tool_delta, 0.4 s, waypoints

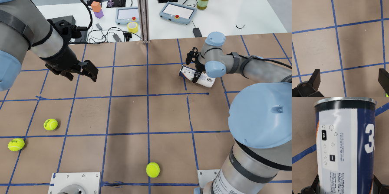R 279 756 475, -1 100 0, 47 0 89, 74. L -255 421 270, 3 100 5, 99 -3 -11, 88. Camera 784, -5 91 41, 100 6 0

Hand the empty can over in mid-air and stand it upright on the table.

R517482411498505502460
